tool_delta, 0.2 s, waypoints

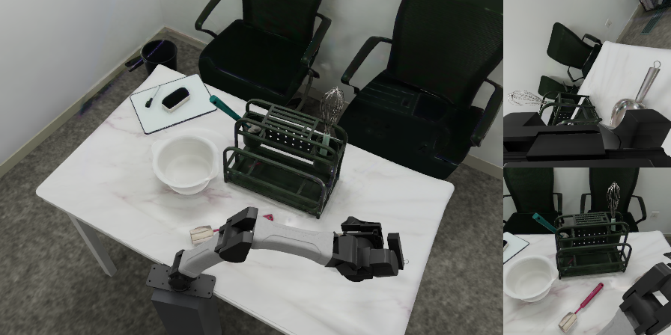R 273 1109 604, 38 39 84, 27 82 -50, 50. Camera 1302, 0 81 59, 100 0 0

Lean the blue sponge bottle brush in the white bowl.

R433422510535482502501
